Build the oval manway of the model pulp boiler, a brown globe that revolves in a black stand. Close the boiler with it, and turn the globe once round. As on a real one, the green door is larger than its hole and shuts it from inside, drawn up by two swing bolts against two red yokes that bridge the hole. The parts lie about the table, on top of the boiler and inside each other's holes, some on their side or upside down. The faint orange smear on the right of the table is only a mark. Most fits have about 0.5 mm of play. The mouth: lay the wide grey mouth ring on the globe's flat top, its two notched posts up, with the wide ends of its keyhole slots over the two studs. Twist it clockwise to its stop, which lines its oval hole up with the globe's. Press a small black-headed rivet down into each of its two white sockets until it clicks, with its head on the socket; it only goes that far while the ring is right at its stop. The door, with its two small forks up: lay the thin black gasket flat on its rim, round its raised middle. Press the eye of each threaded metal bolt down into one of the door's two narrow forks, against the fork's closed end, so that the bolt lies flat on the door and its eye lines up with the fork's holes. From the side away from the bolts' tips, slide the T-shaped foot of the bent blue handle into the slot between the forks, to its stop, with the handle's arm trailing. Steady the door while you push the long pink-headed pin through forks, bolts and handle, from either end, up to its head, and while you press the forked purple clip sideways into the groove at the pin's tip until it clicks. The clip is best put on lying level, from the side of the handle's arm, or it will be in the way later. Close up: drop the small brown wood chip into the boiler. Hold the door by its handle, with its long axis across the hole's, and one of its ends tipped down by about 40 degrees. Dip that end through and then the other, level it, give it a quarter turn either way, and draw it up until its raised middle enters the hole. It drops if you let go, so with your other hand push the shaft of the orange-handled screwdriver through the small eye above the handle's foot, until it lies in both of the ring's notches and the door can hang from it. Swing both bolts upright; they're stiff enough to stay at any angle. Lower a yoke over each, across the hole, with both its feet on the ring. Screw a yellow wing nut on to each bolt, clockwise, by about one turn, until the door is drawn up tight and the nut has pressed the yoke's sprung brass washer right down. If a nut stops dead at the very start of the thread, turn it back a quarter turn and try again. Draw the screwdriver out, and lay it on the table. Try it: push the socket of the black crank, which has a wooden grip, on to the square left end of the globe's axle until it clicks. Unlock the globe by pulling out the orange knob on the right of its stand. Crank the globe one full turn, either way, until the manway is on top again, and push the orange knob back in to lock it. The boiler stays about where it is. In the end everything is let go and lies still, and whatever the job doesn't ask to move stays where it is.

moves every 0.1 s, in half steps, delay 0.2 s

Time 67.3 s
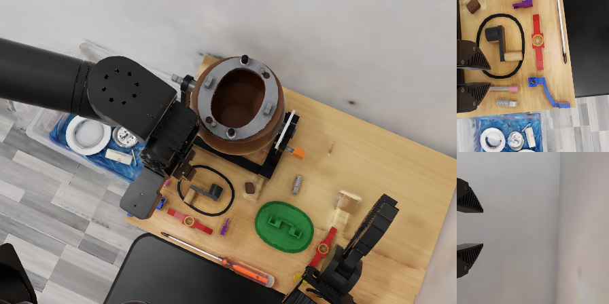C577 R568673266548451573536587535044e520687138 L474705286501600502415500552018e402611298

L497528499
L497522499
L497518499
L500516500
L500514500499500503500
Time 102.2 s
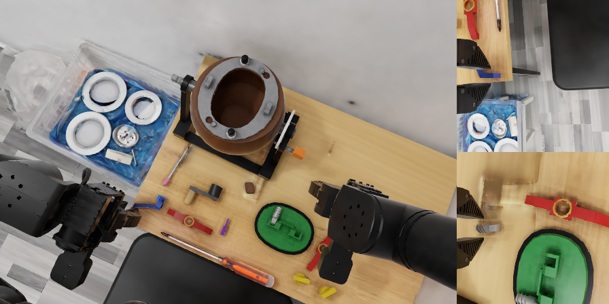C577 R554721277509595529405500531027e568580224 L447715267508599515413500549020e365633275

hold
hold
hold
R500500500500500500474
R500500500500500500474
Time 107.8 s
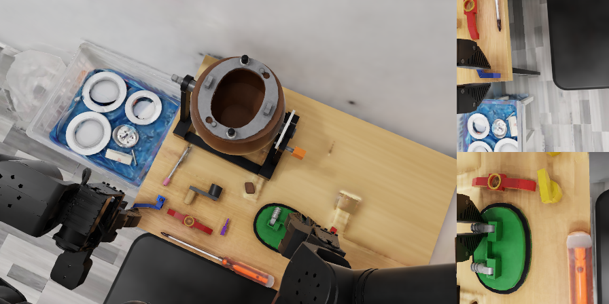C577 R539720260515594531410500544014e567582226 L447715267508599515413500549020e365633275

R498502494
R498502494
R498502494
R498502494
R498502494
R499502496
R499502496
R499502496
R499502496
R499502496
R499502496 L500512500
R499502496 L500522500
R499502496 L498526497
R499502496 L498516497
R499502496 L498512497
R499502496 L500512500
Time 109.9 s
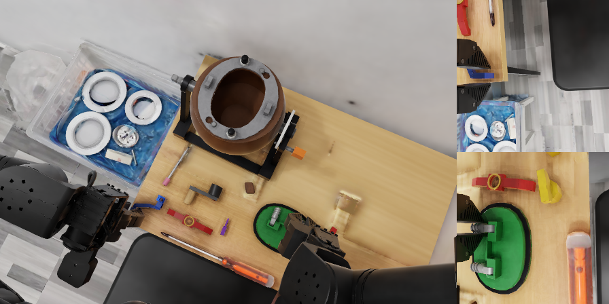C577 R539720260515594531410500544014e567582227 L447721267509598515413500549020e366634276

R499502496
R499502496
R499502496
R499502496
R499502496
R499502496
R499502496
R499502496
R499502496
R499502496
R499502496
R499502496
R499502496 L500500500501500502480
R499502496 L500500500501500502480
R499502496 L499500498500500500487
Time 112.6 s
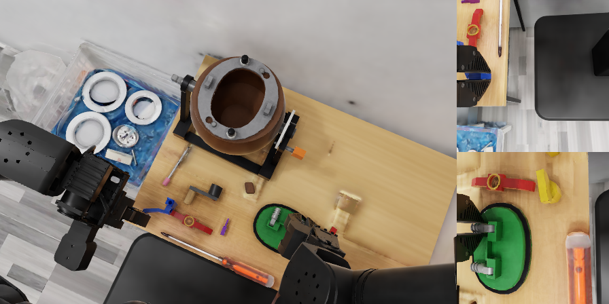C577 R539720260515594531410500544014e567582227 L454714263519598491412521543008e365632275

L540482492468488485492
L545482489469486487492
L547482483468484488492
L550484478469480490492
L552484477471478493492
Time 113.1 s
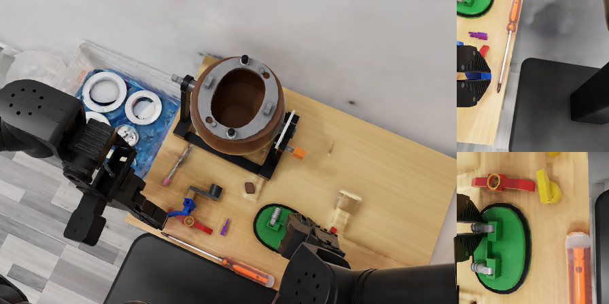C577 R539720260515594531410500544014e567582227 L467709259537586464414546521008e368632278

L553484471472476495492
L555486470472474495493
L549488465469478494493
L544488465468480495493
L541492468465482495493
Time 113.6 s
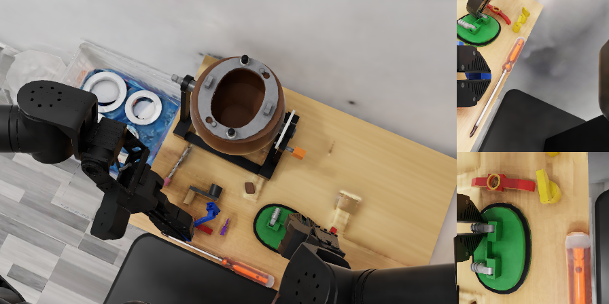C577 R539720260515594531410500544014e567582227 L481704252552571452416554488008e371634281

L538492467467484493493
L531496467464484493493
L528494467464486493492
L528498469464488493493
L529496471464488493492
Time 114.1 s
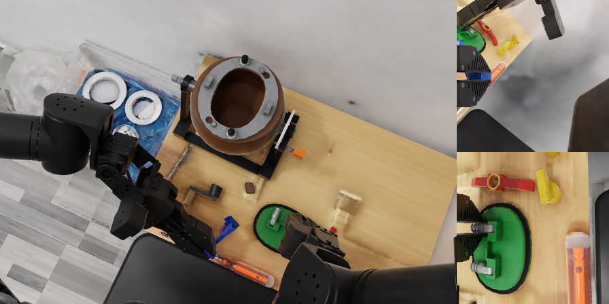C577 R539720260515594531410500544014e567582227 L492701244565550443424551459008e376638284

L529500478463486496492
L531500482464484497493
L534502489467482501492
L534500494466480503493
L536500500467480505493
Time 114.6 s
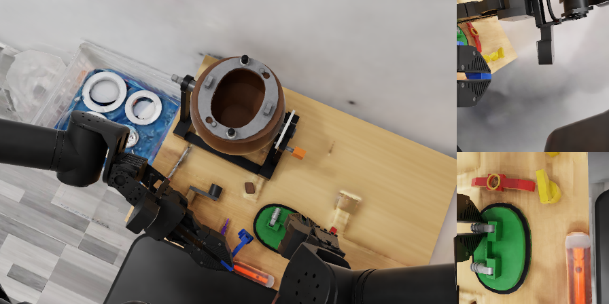C577 R539720260515594531410500544014e567582227 L500700238575527440434537434008e381646287

L537502504468480507492e523520506
L540504509468478510492
L540506509468478510492
L537512502480488506493
L531516496492496503492
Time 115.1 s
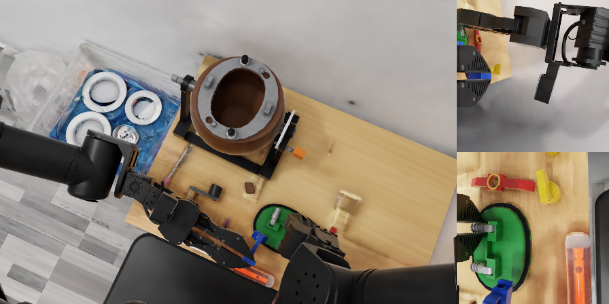C577 R539720260515594531410500544014e567582227 L511700240585515450448510415008e387652288

L529512500496496501492
L522510500
L519508499
L516504502497498499493
L513502501
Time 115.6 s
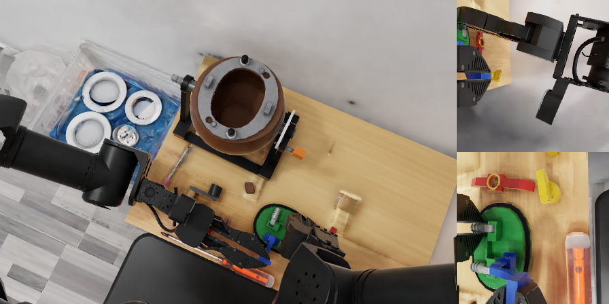C577 R539720260515594531410500544014e567582227 L518704240587514453452502412008e393657289

L512502499
L513502501498498501493
L513504501
L510500501
L506498501
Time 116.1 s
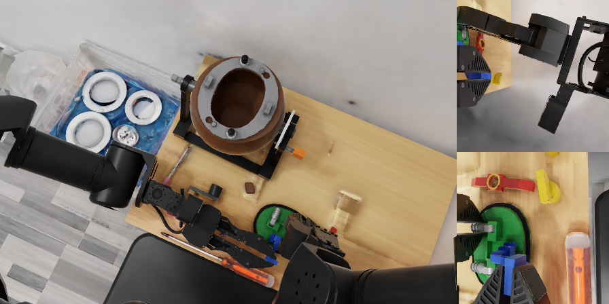C577 R539720260515594531410500544014e567582227 L521705240588514454453501411008e395658289

L502498503
hold
hold
L500496500
L500496500
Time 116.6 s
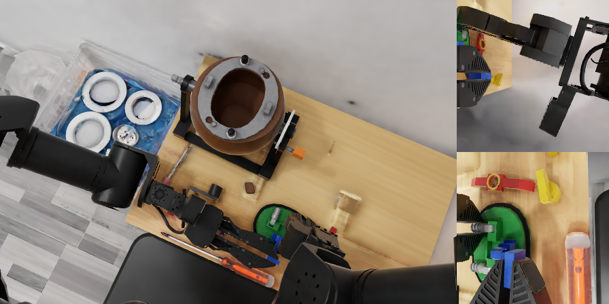C577 R539720260515594531410500544014e567582227 L522706239588514454454500411008e396659289

L500496500
L500496500
L500496500
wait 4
L502504503499500498493
L503508505498500497493
L502512503
L501506502
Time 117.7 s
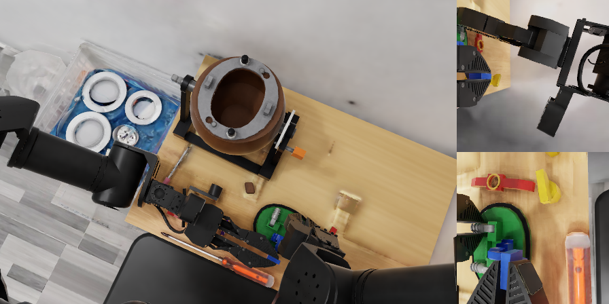C577 R539720260515594531410500544014e567582227 L522706240588513454454500411008e397659289

hold
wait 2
L503502501
L505502504
L504500507
L506500508
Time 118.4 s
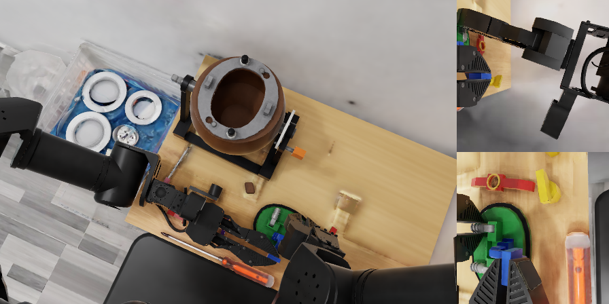C577 R539720260515594531410500544014e567582227 L522707241588512454454500411008e397660289

L503500505
hold
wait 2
L506500508
L507500514
L510500518
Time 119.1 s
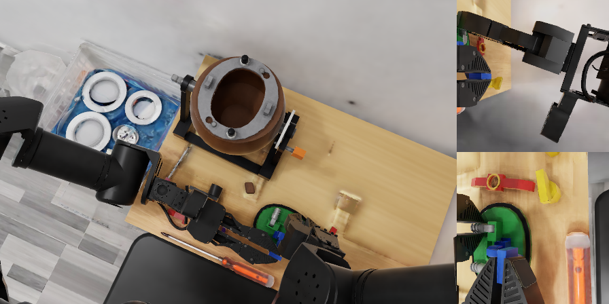C577 R539720260515594531410500544014e567582227 L523707241588512454453500412008e398660289

L512500521
L511500524
L506500513
L505500511
L503500508
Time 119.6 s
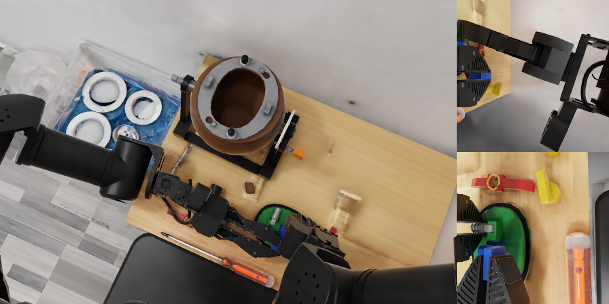C577 R539720260515594531410500544014e567582227 L525707244588512454453500411008e399660290

L503500508
L503500508
L503500508
L503500508
L503500508
L503500508
L502500506
L502500506
L502500506
L502500506
L502500506
L502500506
L504500509
L505500511
L507500514
L507500514
L506500513
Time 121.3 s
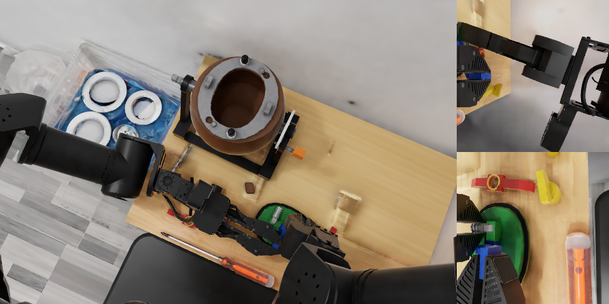C577 R539720260515594531410500544014e567582227 L525707245588512453453500412008e400660290

R498502497 L505500511
R496502498 L504500509
R495502496 L504500509
R497502495 L504500509
R497502495 L504500509
R495502496 L504500509
R495502496 L504500509
R497502495 L504500509
R497502495 L504500509
R495502496 L504500509
R495502496 L504500509
R497502495 L504500509
R497502495 L501500504500496500514
R495502496 L497500499500496500512
R495502496 L487500502500498500510
R495500496 L478500500
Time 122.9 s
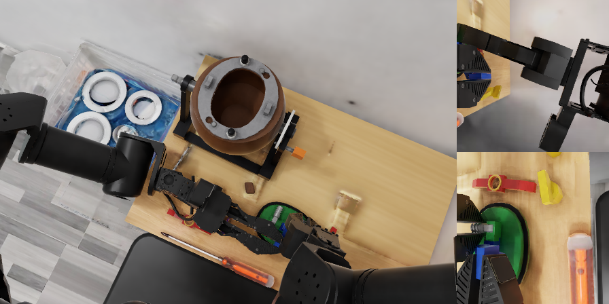C577 R540720260515594531410500544014e567582227 L526706246588512454454500411013e400660290

R497500495 L477500498
R497502495 L481502496
R498502497 L482502495
R498500497 L482502495
R498500497 L482502495
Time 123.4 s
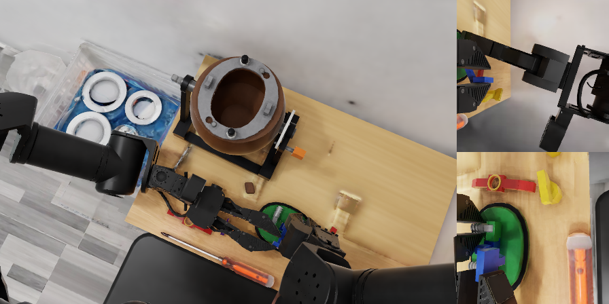C577 R539720260515594531410500544014e567582227 L523706249589512455455501411019e397659289

R498500497 L482502495
R498500497 L487502492
L491502487
L492502484
L493502486
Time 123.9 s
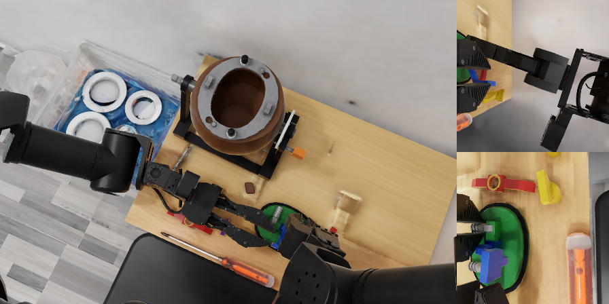C577 R539720260515594531410500544014e567582227 L521706251589512456456501410019e395658289

L496502491
L496502491
L496502491
L496502491
L497502492
L498500494
hold
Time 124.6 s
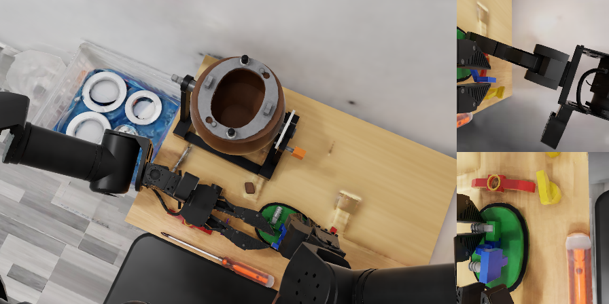C577 R539720260515594531410500544014e567582227 L520706249588512455455500411019e395658289

hold
hold
hold
L508508512508500516537
L514514524516502530537
L521502532521504532529
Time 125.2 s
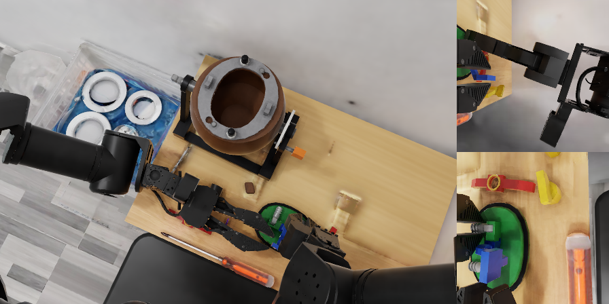C577 R539720260515594531410500544014e567582227 L520707249588515455454499411023e395657290

L520504530521504532512
L522504529520504533500
L523504528520504533500
L522506526519504528500
L518510524516504523500
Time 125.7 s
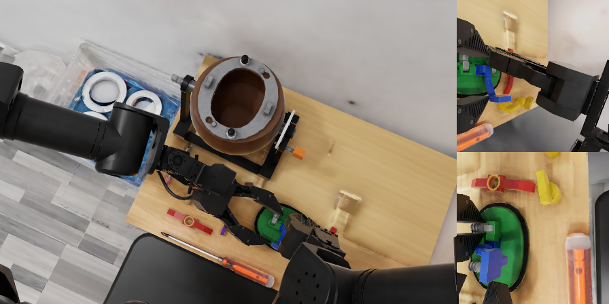C577 R539720260515594531410500544014e567582227 L524712256577548458452499412056e399644296

L514510517512502518500
L508512512508500509500
L505512504
L501516502
L500514500
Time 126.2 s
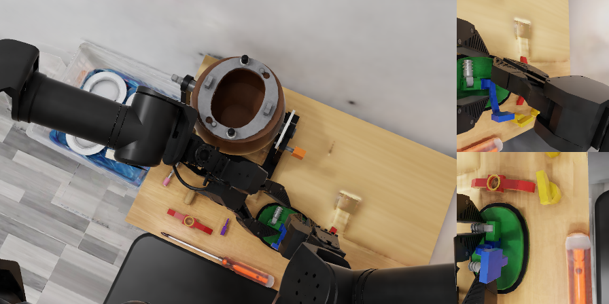C577 R539720260515594531410500544014e567582227 L527714260567564462451500413056e407637300

L501514502
L503514501
L502514499
L500508500
hold
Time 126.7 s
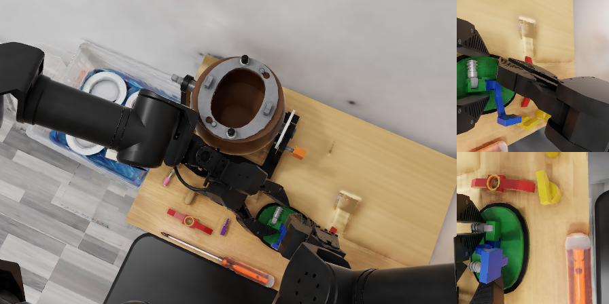C577 R539720260515594531410500544014e567582227 L527718261567564463451500413056e408639299

hold
hold
L503500501500500500460
L502500499500500500460
L502500499500500500460
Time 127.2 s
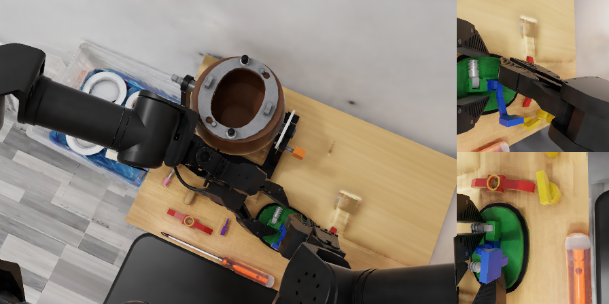C577 R539720260515594531410500544014e567582227 L527719261567564463451500413052e408640299

L501500502500500500460
L501500502500500500460
L501500502500500500460
hold
hold
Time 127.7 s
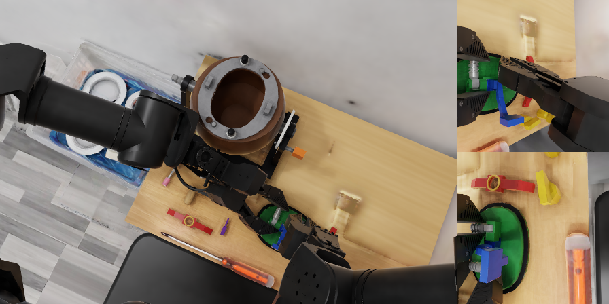C577 R539720260515594531410500544014e567582227 L527719260567564462451500413043e408640299

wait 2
L501500502500500500514
L501500502500500500510
L500498500500500500508
hold
L501478497
L501460497
L502466499
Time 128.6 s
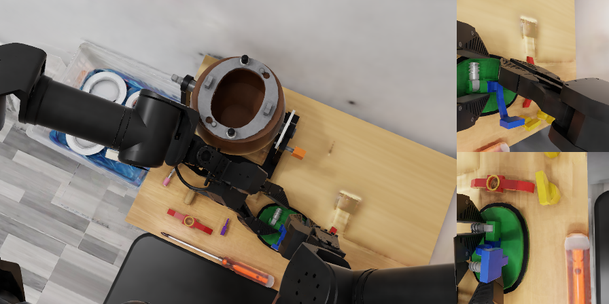C577 R539720260515594531410500544014e567582227 L527719261566565462451500413051e408639300

L499488498
L496500498
L496500498
L496500498
L498500497
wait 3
L481496511501484497473
L462494523503468493473
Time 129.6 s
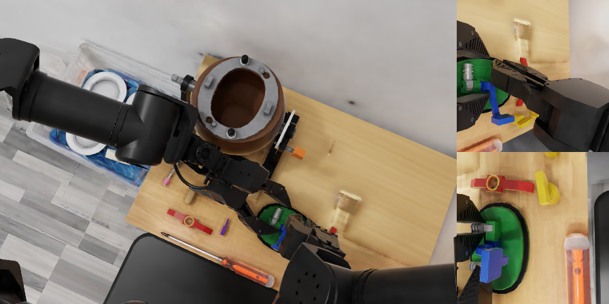C577 R539720260515594531410500544014e567582227 L527714261567564462451500413051e406637299

L450498522500462493479
L451496516500464493492
L452494518500464493500
L453492520500464493500
L452494518500462493500
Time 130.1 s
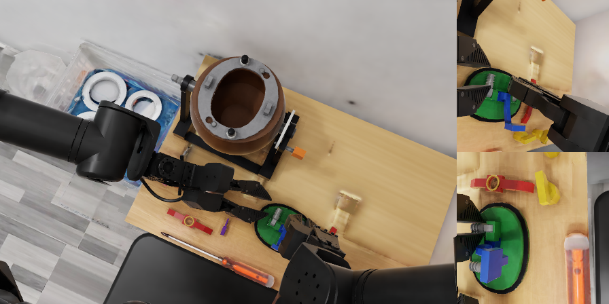C577 R539720260515594531410500544014e567582227 L518713268578561486478505402025e390638293

L452494518500462493500
L452496518500464493500
L451496521500464493500
L450498519498464494500
L450498519499462496500
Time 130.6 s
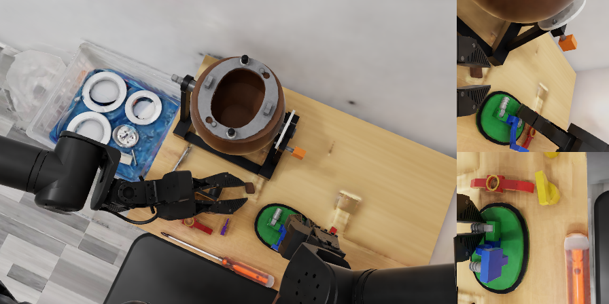C577 R539720260515594531410500544014e567582227 L506711275582555515514507401025e375640283

L449502517498462497500
L447504514495462496500
L443506512494462499500
L441508509494464502500
L438512505492464503500
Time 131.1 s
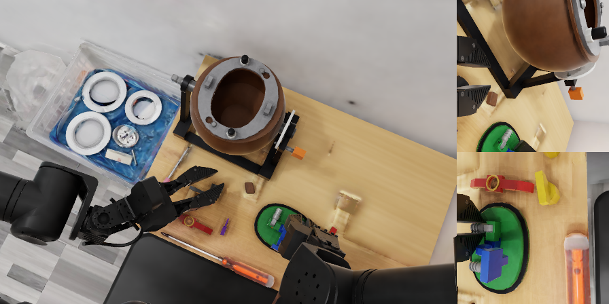C577 R539720260515594531410500544014e567582227 L493710282574552543548506412025e367642276

L437516504488464503500
L441516499486466504500
L448514499489472505500
L461512495491480504500
L476508497495488503500
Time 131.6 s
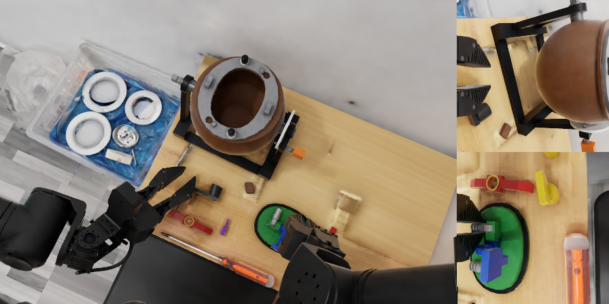C577 R539720260515594531410500544014e567582227 L478713284555558560573502431025e365643272

L482506498495490503500
L480506499494490502500
L482506498494490502500
L481506501497490502500
L487504499497492502500
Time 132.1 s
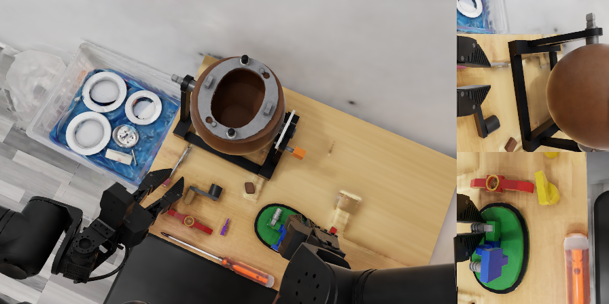C577 R539720260515594531410500544014e567582227 L471715284546562563580501440025e364643271

L489504498496494501500
L489502498497494499500
L486504500497492502500
L490504499497494502500
hold
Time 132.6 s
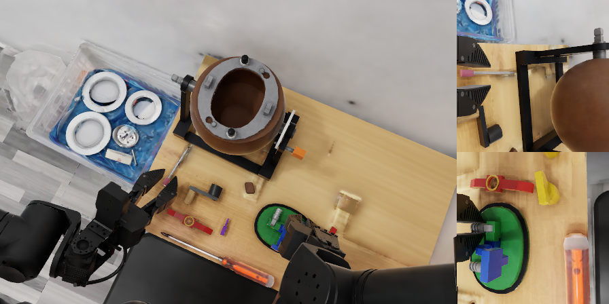C577 R539720260515594531410500544014e567582227 L468715284542564564584500445025e364643270

hold
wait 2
L500508500
L500516500
L497518499
L497516499
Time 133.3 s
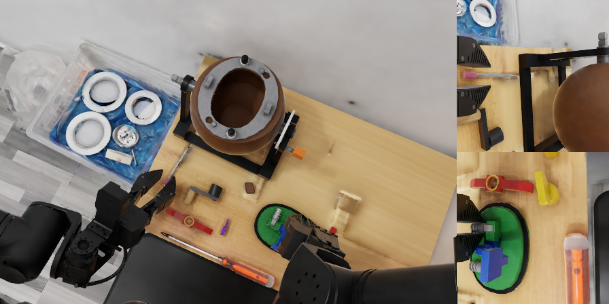C577 R539720260515594531410500544014e567582227 L467717284540565564585500448025e364644271

L497516499
L498516501
L497516499
L499512498
L499508498
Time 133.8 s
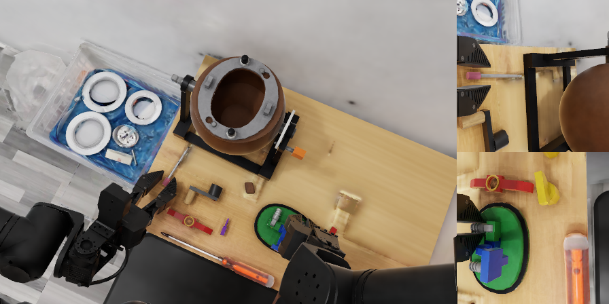C577 R539720259515594531410500544014e567582227 L467720284540565564585500448025e365646272

hold
hold
hold
L498500501500502500475
L498500501500502500475
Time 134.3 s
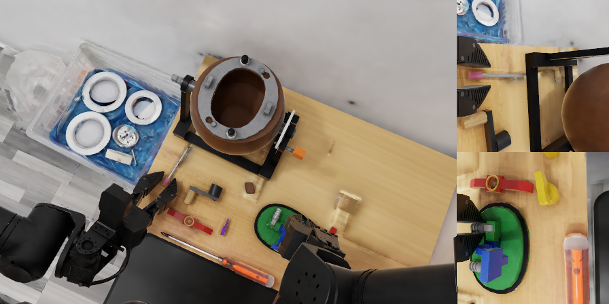C577 R539720259515594531410500544014e567582227 L467721284540565564585500448025e366646272

L498500501500500500483
L500500500500500500491
L500500500500500500491
L500500500500500500491
L500466500
L500432500
L527442504507516493490
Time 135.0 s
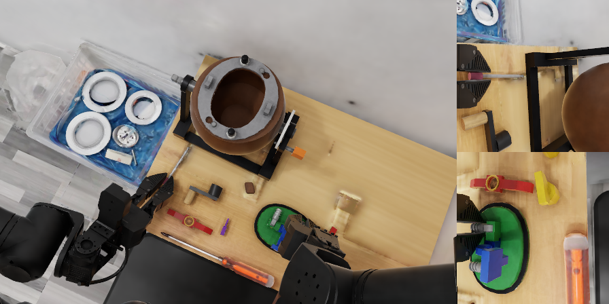C577 R539720259515594531410500544014e567582227 L467721284540565564585500447010e366646272

L551472504511532488490
L549492508513534491490
L548490511513534491490
L549492508513536491490
L548492511513534491490
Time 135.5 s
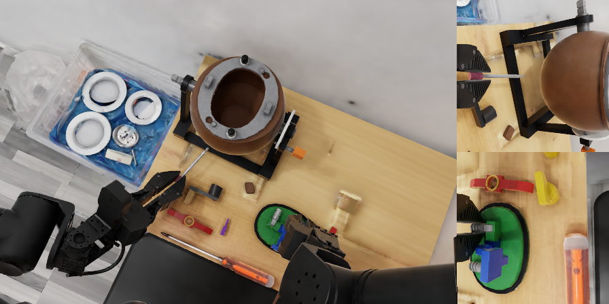C577 R539720259515594531410500544014e567582227 L476712283558558557571498429010e361640268

L546494508512534492490
L547494505512536492490
L541496504509538496490
L537498504508538497490
L533496502507538500490
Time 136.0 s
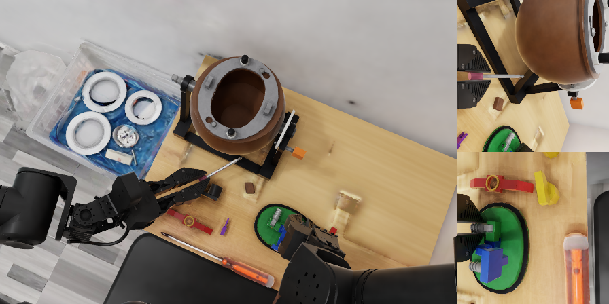C577 R539720259515594531410500544014e567582227 L489710282579548538543501410010e362639269

L529500500507538503490
L524500496503538505490
L520504494503538508490
L516504494504536509490
L514504493502536511490
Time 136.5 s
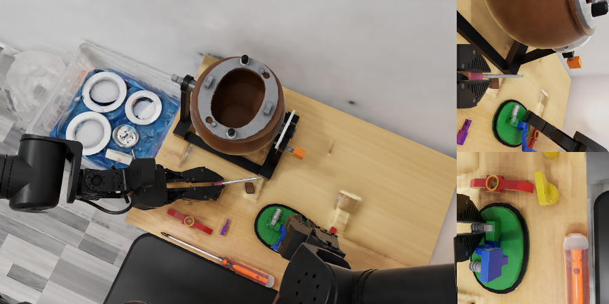C577 R539720259515594531410500544014e567582227 L496711279587549508507503400010e365638274

L513504491501536512490
L512504492502536511490
L512506492502536511490
L512508492502538513490
L511510498501526509490
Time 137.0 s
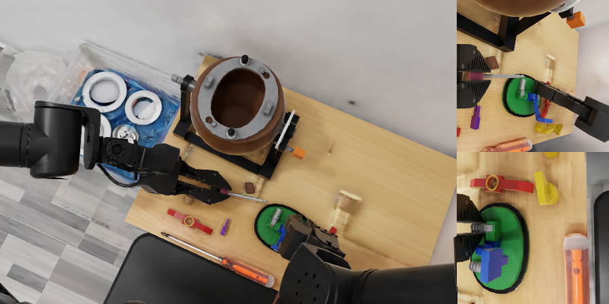C577 R539720259515594531410500543014e567582227 L499713275580557481476503403010e371638281

L508510504502512503490
L502514499501508502490
L502514496499510503490
L501514497501510504490
L502512499501508504490
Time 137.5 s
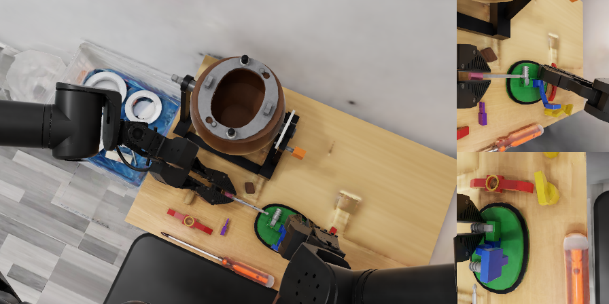C577 R539720259515594531410500543014e567582227 L501716273570562465455501411010e380638288

L502510499499506503490
L500506500
hold
hold
hold
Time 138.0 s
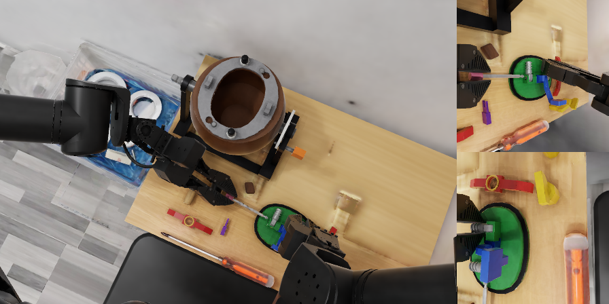C577 R539720259515594531410500543014e567582227 L501718272567564462450500413010e383638290

L499500496
L502500492
L506500491
L509500492
L508500494
L508500494
L511498495
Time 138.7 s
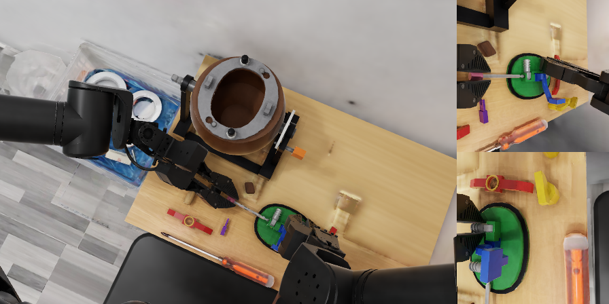C577 R539720259515594531410500543014e567582227 L502718271567564462450500413010e384639290

L508498494
L503498498
hold
hold
hold
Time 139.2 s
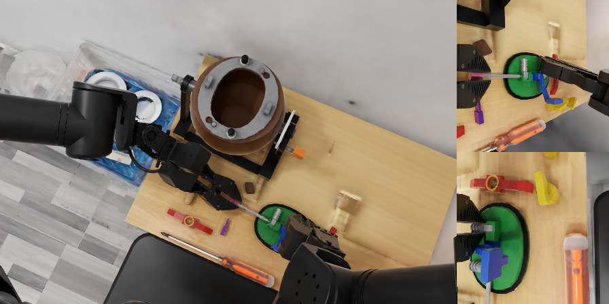C577 R539720259515594531410500543014e567582227 L504718270567564462450500413010e385639291

L511500495
L519500489
L521498488
L518498490
L514500493
L508500494
L508500494
